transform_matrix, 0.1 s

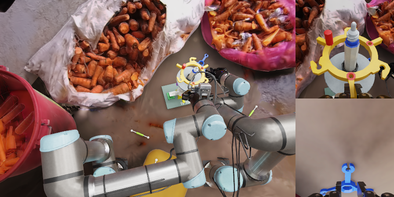R 610 -291 57, 58 26 -77, -41 91 0, 28. L 397 -115 375, 64 0 -77, -2 -100 -2, 10. Camera 139 92 1265, 24 0 -97, 0 -100 0
right matrix: -0.700 -0.411 0.583 0.610 -0.317 0.911 0.263 -0.291 -0.640 -0.001 -0.769 0.057; gripper: 0.028
left matrix: 0.771 -0.019 0.637 0.397 -0.027 -1.000 0.004 -0.115 0.636 -0.020 -0.771 0.375; gripper: 0.010

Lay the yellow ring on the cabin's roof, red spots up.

right matrix: -0.701 -0.411 0.582 0.610 -0.317 0.912 0.262 -0.291 -0.639 0.000 -0.769 0.057
left matrix: 0.771 -0.022 0.637 0.395 -0.029 -1.000 0.001 -0.114 0.636 -0.019 -0.771 0.329; gripper: 0.000
